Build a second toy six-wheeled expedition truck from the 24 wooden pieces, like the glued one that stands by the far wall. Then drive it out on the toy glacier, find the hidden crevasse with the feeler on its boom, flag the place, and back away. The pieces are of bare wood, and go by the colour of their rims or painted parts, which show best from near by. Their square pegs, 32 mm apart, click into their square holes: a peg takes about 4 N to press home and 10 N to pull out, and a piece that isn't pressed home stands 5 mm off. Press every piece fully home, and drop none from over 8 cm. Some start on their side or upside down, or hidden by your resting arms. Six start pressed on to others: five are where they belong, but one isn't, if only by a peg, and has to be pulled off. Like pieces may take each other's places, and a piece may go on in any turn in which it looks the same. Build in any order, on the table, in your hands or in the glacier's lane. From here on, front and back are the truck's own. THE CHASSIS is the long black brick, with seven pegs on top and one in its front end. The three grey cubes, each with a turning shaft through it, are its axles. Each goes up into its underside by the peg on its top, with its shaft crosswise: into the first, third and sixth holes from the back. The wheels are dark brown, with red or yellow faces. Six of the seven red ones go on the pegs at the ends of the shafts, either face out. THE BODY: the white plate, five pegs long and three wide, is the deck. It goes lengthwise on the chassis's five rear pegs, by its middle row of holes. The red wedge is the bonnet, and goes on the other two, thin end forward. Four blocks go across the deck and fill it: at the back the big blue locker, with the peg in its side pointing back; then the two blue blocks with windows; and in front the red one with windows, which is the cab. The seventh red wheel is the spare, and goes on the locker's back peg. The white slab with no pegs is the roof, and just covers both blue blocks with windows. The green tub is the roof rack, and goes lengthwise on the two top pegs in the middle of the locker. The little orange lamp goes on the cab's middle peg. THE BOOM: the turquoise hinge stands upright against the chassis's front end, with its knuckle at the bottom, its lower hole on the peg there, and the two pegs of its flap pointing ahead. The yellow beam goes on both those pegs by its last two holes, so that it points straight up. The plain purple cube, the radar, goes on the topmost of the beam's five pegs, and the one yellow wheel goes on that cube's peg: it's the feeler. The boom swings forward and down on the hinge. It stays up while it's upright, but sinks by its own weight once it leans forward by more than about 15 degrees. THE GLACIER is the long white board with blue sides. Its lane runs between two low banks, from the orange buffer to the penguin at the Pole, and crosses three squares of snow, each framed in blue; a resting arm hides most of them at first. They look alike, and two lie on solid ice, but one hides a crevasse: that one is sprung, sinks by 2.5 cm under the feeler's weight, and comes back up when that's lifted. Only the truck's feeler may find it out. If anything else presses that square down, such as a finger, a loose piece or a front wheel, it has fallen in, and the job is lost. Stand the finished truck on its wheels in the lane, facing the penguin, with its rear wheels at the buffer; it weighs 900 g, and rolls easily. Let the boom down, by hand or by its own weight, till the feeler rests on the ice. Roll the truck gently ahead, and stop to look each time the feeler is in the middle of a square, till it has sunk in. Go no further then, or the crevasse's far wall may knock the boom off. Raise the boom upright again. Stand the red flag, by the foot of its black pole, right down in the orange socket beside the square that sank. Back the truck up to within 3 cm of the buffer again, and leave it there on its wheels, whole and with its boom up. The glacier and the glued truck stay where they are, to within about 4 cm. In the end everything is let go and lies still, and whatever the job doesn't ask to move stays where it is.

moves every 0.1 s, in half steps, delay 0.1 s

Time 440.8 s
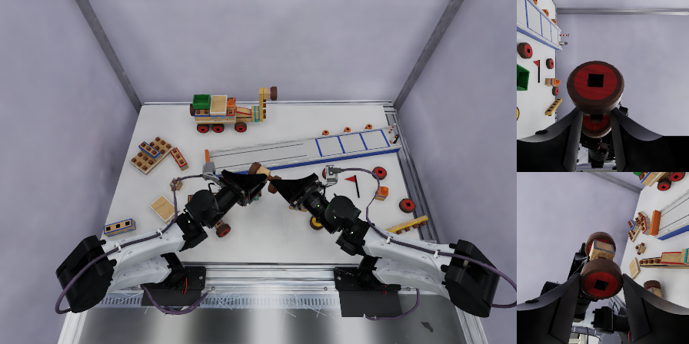C559 R505681344436495577521595524051 L497681349565499576499400499031

R520500507485534476490 L504500492
R523506508485534476490 L504502492
R525510507485534476490 L504502495
R524510509489528481490 L502502496
R523510511492522489490
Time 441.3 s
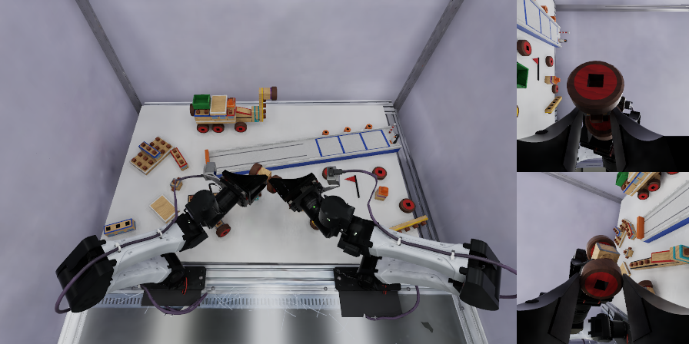C559 R505678343447506585534593514051 L498681348566499575499400499031

R520510510495516494490
R515508506496510498490
R510502503497508500490
R507498502498506501490
R506496501
